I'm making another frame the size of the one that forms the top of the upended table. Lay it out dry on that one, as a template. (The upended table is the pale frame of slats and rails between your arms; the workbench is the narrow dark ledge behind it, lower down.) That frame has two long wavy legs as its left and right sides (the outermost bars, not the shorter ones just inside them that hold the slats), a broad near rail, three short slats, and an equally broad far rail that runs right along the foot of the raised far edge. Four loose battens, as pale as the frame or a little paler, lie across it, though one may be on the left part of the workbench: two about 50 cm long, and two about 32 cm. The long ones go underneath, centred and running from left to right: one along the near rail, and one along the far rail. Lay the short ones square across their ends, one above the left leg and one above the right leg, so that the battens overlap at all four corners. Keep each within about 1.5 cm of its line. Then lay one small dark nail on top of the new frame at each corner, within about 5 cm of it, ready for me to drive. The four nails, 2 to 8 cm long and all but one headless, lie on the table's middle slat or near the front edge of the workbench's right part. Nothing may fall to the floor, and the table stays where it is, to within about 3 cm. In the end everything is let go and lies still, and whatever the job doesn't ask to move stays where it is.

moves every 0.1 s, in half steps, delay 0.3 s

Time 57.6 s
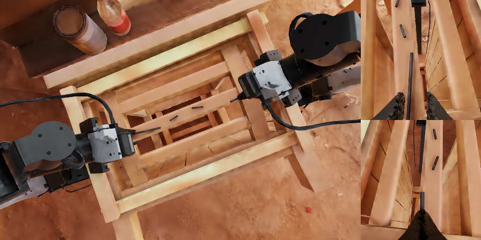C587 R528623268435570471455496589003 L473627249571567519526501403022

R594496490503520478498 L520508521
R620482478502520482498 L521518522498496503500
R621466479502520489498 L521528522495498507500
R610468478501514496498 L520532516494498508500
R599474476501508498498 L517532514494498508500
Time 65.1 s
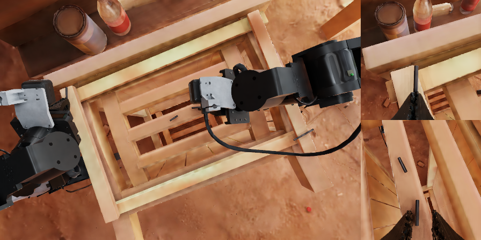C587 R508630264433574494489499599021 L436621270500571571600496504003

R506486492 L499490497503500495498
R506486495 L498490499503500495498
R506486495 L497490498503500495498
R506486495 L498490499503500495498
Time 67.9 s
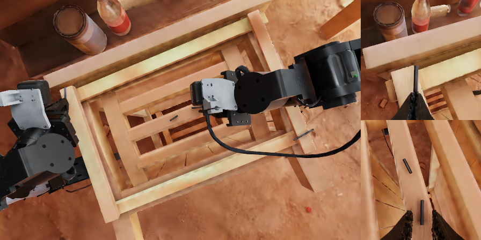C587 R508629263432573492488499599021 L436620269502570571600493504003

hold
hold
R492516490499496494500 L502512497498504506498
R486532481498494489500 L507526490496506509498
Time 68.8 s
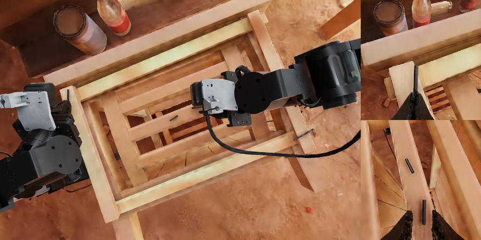C587 R508629262433573491487500599021 L436623269500571571600496503003

R482542490502498487500 L499514497
R484540491502498487500 L499512497
R486538493502498489500 L498512499
R486536493502498489500 L498510499498500503514
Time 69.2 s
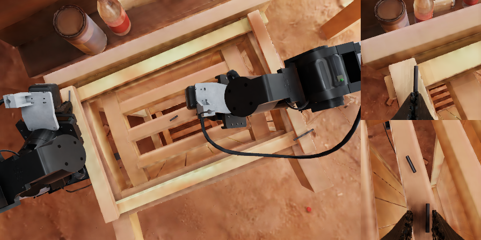C587 R507633262435576491487501599021 L436624268499571570600498503003

R487536494502498489500 L498510499498500503514
R487536494502498489500 L498510499498500503511
R487536494502498489500 L498510499
R487536494502498489500 L498510499
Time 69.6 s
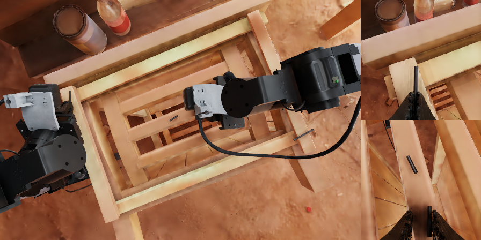C587 R506633261436576491486501599021 L436624268499571570600499503010

R487536494502498489500 L498508499
R489534495502498489479 L509472501504506491500
R489536495502498489479 L519438504509510477500
R492538502505502486493 L550422501510520468506
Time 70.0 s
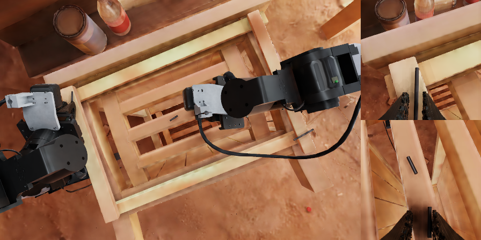C587 R506633261436576490486501599021 L436625268498572570600499503015

R493540503505502486500 L579416498508532464506
R495540504505502486500 L592442493504544476500
R498538503505502486500 L600466488503554488500
R498538503505502486498 L607490486501558498500
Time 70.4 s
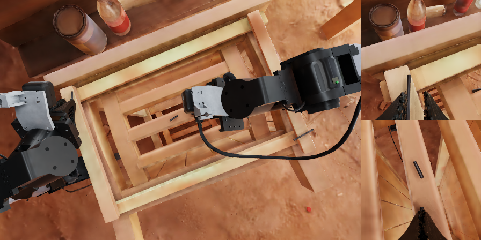C587 R506632260435575488485502599003 L439618269507569573600490500019

R498540503505502486498 L611502484502562504500
R498538503505502486498 L613504483504564505500
R498538503505502486498 L615504481507566505500
R510510507502502494498 L615502477508566503500
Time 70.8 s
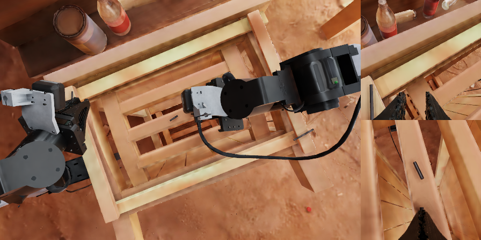C587 R505632260435575488485502599003 L450614268525566571597485480020

R522482510501502503498 L617502474509566501500
R530464513500502507498 L620502470510566500500
R539444514498502513498 L621502469508566498500
R536452515498502511498 L620504466509566497500
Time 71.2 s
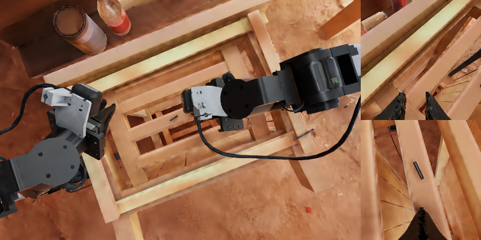C587 R505632260435575488485502599003 L465615266542566563587490452020

R528472512 L620504463508564496500
R516492509 L611510465506558495500
R512504508 L605516467503554495500
R510504507 L592526476500542500500
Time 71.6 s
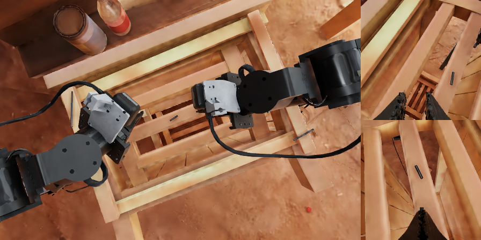C587 R508625260430570487484503599003 L478617264554565553574493433020

R512504508 L583536482498534503500
R512504508 L563524485497524501500
R512504508 L546504486499520494500
R512504508 L515494493499510497500
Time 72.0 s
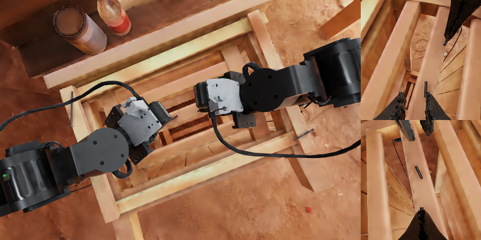C587 R509625261429569487484503599003 L489622261561567543561495421020

R510504507 L493500500501502503500
R510502507 L493500500
R508500506 L493500500
R505498506 L497500498
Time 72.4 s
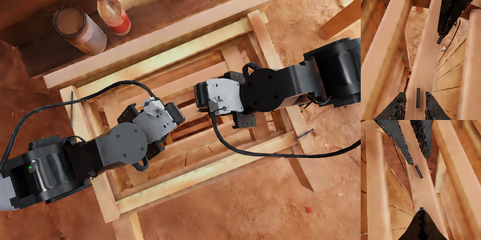C587 R509625261430570487484503599003 L493626261560569540558496419020

R505498506 L498498496
R504498505 L499498494
R504498505 L499498494
R504496505 L499498497
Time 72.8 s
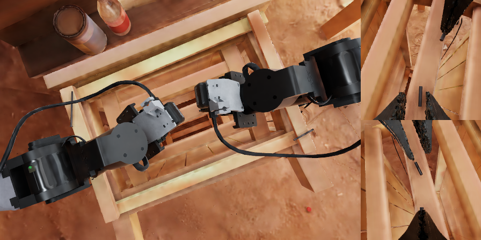C587 R510626261431571487485503599003 L492627261559570541559497419020

R504498505 L499498497
R504498505 L499498494
R504498505 L499498494
R504496505 L501498496
R504498505 L499498497
R504496505 L499498494
R540492544508496491498 L508514496497508505500
R575490585514492483498 L516532494495512511500
R590474613515494486498 L521540495494510513500
R592460609510494492498 L523544494494510513500
R586460593506492499498 L521538495493510510500
R579470586503494499498 L515528496494510508500
R575476585502496501498 L515526496495510507500
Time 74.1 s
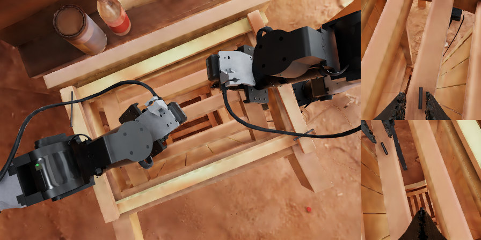C587 R517623276434575494490499599003 L493630262557572540559499419020

R569472584504496505498 L516528494494510508500
R561478573504494505498 L517528492494510508500
R550488561505494503498 L519532494494510508500
R533522530499488494498 L518532495494508508500
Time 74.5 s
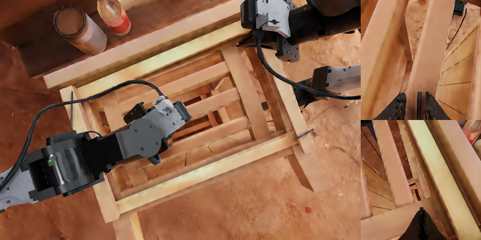C587 R529618295433574500498498600003 L494632262555574539558500419020

R520552506492486487498 L518532495494508508500
R510550490489484488498 L518532495494508508479
R506540485491486489498 L517532497494508508479
R503520488495488494498 L515530496494508508494
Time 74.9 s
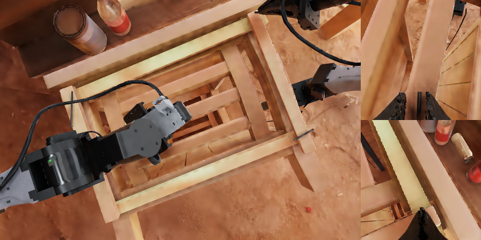C587 R537616309432573506504496600003 L494632262555574539558500419020

R501518488495490497498 L512528496494508508500
R501516488495492497498 L513528495494508508500
R501516488493492495498 L513528495494508508500
R492506494499492502498 L513528495494508508498
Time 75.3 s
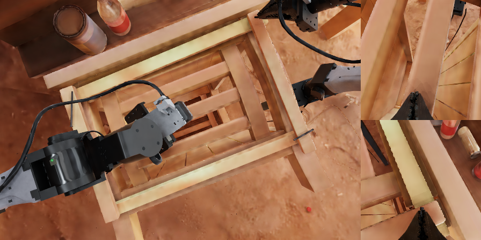C587 R538620308434575503501497600003 L494632262555574539558500419003

R482492502503492507498 L512528496494508508498
R483494500503492507498 L512528496494508508498
R483494503503492507498 L513528495494508508498
R484496501501494506498 L515528493493508507498
R486496500501494506498 L515528493493508507498
R486496500501492506498 L513528492493508507498
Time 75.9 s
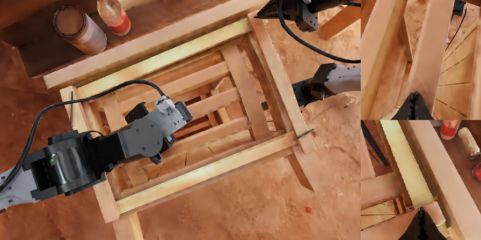C587 R537620308434575503501497600003 L494632262555574539558500418003

R487498501502494504498 L513528492493508507498
R487498501501494503498 L501498488496508499498
R488498499501494503498 L489468485500508493498
R487498501501494503498 L480446479503508485498
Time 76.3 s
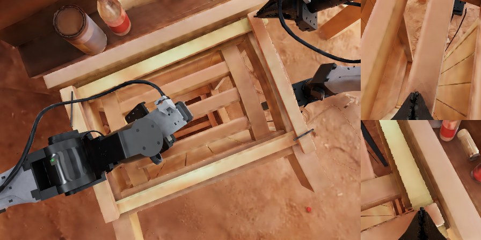C587 R537619309434575503501497600003 L494632262555574539558500418003

R487498501501494503498 L471422475505508479498
R487498501501494503498 L471426478505508479498
R487498501501494503498 L481444482503506485498
R487498501501494503498 L495476487499508494498
R487498501501494503498 L504496491498508499498
R490498500501496503498 L506496492498506499498
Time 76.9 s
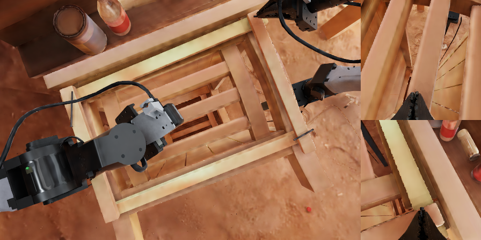C587 R537619309434575503500496600003 L491625261560569541557498418003

R493496500 L507494490497506498498
R496496499 L506494492497506498498
R496496499 L505494493497506498498
R497498501 L507494493498506496498
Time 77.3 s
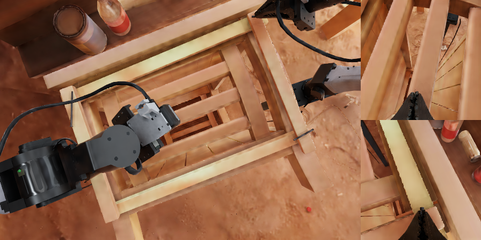C587 R536619309433575502499496600003 L490624260560569541557498418003

R497498501 L508494491498506496498
R496498499 L508494491498506496498
R496498499 L507494493498506496498
R497498501 L507494493498506496498
L507494493498506496498
L507494493498506496498
R497498498 L507494493498506496498
R497498498 L507494493499506497498
L506492495
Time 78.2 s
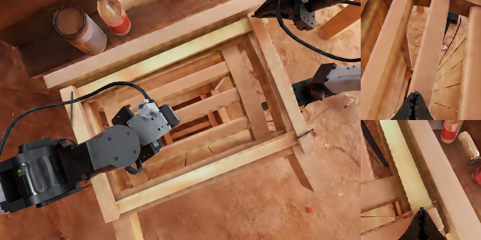C587 R536619309433574502499496600003 L490625260560569540557498418003

L505492496
L503492499
L503492499
L503492499
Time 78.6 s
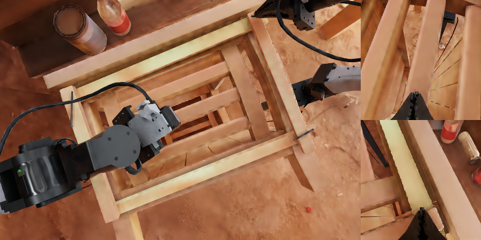C587 R536619309433574502499496600003 L491625259561569539556497417003

L503492499
L503492499
L503492499
L503492499
L503492499
L503492499
R504518508502502494498 L463494465498486503498
R509536516502506487498 L424496431496470509498
R510544514500506486498 L399486399493466507498
R511550512499506484498 L383474391493464503498
R509548511499506484498 L381466404492466494498
R510542510499506487498 L389466412492468490498
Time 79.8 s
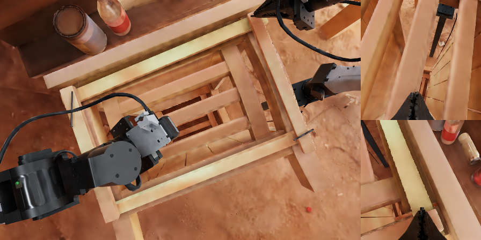C587 R536620309433574502498496600003 L487624248558571539558497418003

R510534510501504488498 L397466413493476488498
R510530510500504490498 L405466413494484484498
R510524507500504490498 L417478424499492487498
R508524503498502492498 L425492436505498493498
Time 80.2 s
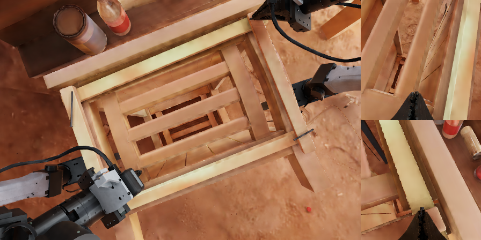C587 R536623309435576501498497600003 L475619230559571538561491421003

R508524503498502492514 L444516472512494503498
R507524505498504492514 L458538498517490511498
R507498507504508498510 L473536522517486511498
R508472513507512505500 L478524529516486509498
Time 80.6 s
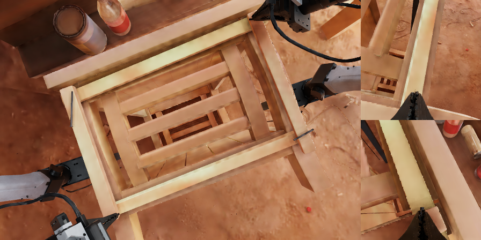C587 R536623309436576501498497600004 L465617210565570530553486417003

R517456511507522507540 L486508520508492503498
R524444507506532509540 L489504512505496503498
R546462493498542503540 L490504510505496503498
R568474479493552500539 L490504510505496503498
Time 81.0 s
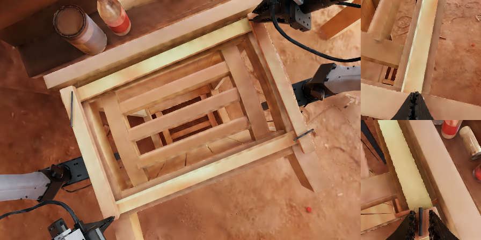C587 R536621310434575503499496600026 L463621209562571533555490417003

R579478459492546502528 L490504510505496503498
R581476446492538504509 L490504510505496503498
R563486468495530504500 L490504510505496503498
R546500497496528499500 L490504510505496503498
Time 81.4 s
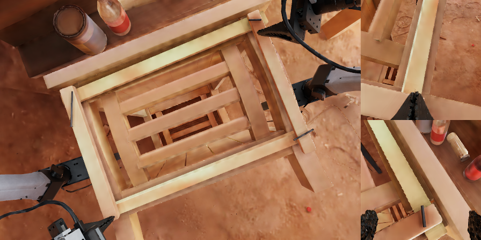C587 R538614306432572512512495599089 L463621209562571533556490417003

R522506517498522496500 L493504510
R506508516498514496500 L494502508
R505508513499510497500 L498500506
R507506512499510497500 L498500506
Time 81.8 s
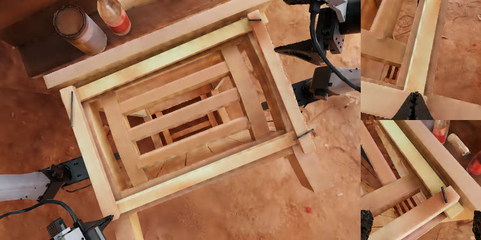C587 R544610298429569515519499598093 L462622209561572534556491418003

R508506510499510497500 L499500504
R508506510499510497500 L499500504
R508506513499510497500 L499500504
R508506513501510498500 L499500504
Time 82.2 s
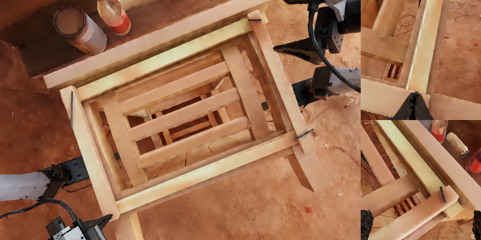C587 R544610299429569515520499598093 L461622210560572534557492418003

R508506510501510498500 L499500504
R508506510502508497500 L499500504
R508506513501510498500
R507506512501508498500
R508506513501510498500
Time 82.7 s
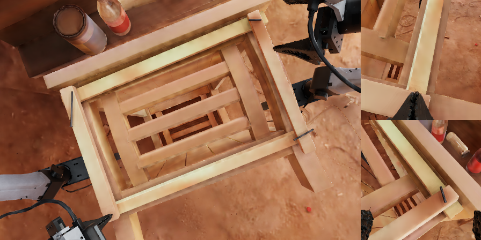C587 R544610299429569515521499598093 L461622210560572535557492418003

R508506510501508498500
R508506510501508498500
R507506512501508498500
R508506513502510497500 L497512501502500504498
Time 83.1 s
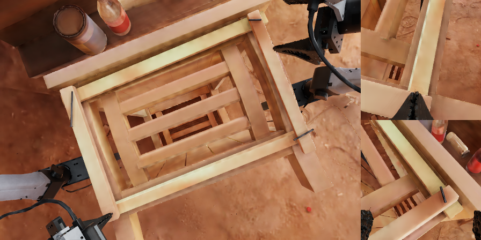C587 R544610299429569515521499598093 L461622210560572536557493418003

R508506513502508497500 L496526502504500508498
R507506512502508497500 L495530504506500509498
R508504510501508498500 L495524504504500508498
R508506510501508498500 L496514502
R508506513501510498500 L496516502501500506498
R508504513502510497500 L496514502501500506498
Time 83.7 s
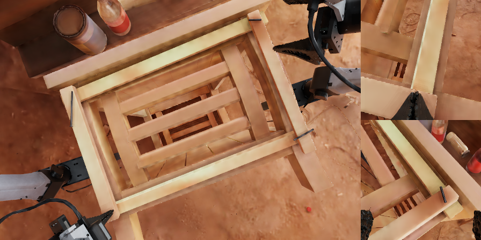C587 R544610299429569515521499598093 L461626211557573538557498418003

R509506511502508497500 L497514501500500507498
R509504511501510498500 L497514501501500506498
R509504511501508498500 L497514501501500506498
R509504511501508498500 L497514501501500506514
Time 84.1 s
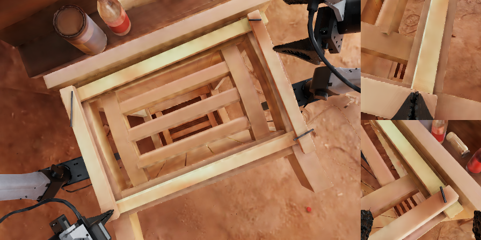C587 R543610299429569515521499598093 L461626211558572538557498418003

R509504511501508498500 L497514501500500507514
R508504510501508498500 L497514501500500507511
R508506510502508497500 L496512502500500507500
R508506510501508498500 L496512502500500507500
R508504510501508498500 L496512502500500507500
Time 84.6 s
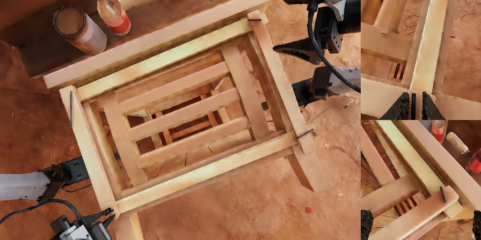C587 R543610299429569515521499598093 L461626210558572538557498418015

R508504510501508498500 L501480496496508499500
R507504507501508498500 L505446489490518490500
R509506508501508498500 L504422491486534485540
R508504510501508498500 L505406493482550480540
R508504510501508498500 L484426520491562484540
R508504510501508498500 L471444536502574487539
R508504510501508498500 L455450569512558482529
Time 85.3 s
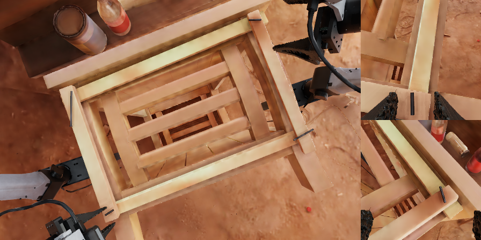C587 R543610299430569516521499598093 L461621210561572532551496414044

R508504510501508498500 L448456590521538480510
R509504508501508498500 L476460549516534480500
R507504507501508498500 L509466501511538483500
R508506510501508498500 L526482469506538492500
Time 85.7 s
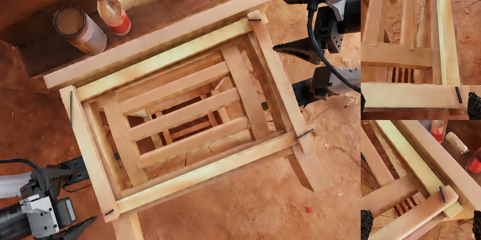C587 R543610299430569516521499598093 L451615226568570524539494408092

R508504510501508498500 L522496481503520499500
R508504510501508498500 L517494490501510498500
R507504507501506498500 L516492491499510497500
R507504507501506498500 L513490495501508496500
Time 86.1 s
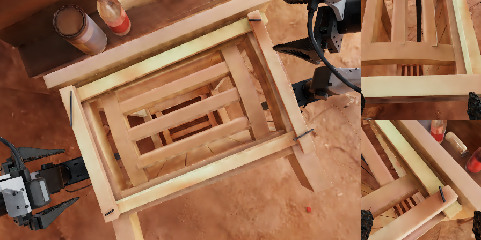C587 R544610299430569516521499598093 L446613232570567524534498406092

R507504507501506498500 L513486495500506493500
R507504507501506498500 L513486492500508493500
R509504508501506498500 L513486495500506493500
R507504507501506498500 L513486495500506493500
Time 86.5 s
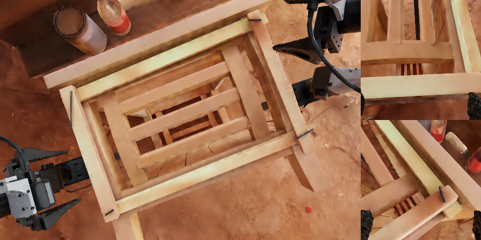C587 R544610299430569516521499598093 L446614231569569522532499405092

R507504505 L513486495500506493500
R507504505 L512486496500506493500
R507504505 L512486496500506493500
R507504505 L513486495500506493500
R505504503 L513486495500506493500
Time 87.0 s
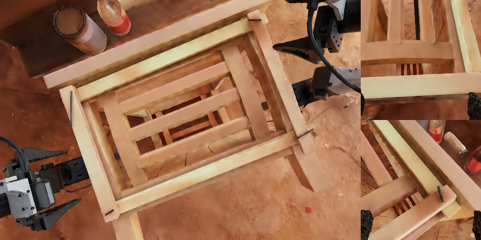C587 R544610300430569517522499597093 L446614231569569522532499405092

R505504503 L513486495500506493500
R505504503 L512486496500506493500
R507504505 L512486496500506493500
R507504505 L513486495500506493500
R506504502 L512486493498506492500
R506504502 L513486495498506492500
R506504502 L513486495498506492500
R507504505 L513486492500506493500
R507504505 L513486492500506493500
R505504503 L512486496498504492500
R506504502 L511486498498504492500
R506504502 L512486496498504492500
R505504503 L513486495498506492500
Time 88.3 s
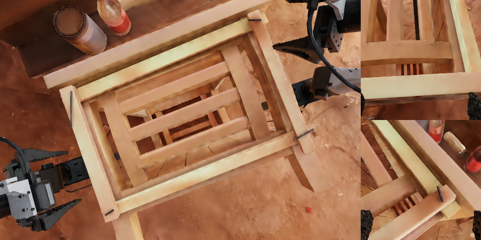C587 R544610300430569517522499597093 L446614231569569522531500405092

R505504503 L513486495498506492500
R505504503 L513486495498506492500
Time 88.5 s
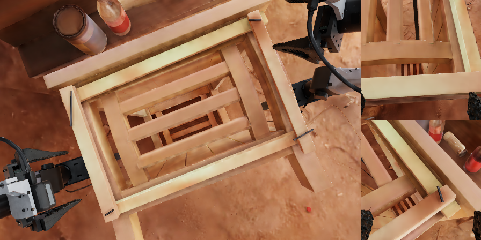C587 R544610300430569517522499597093 L446614231569569522531500405092

done
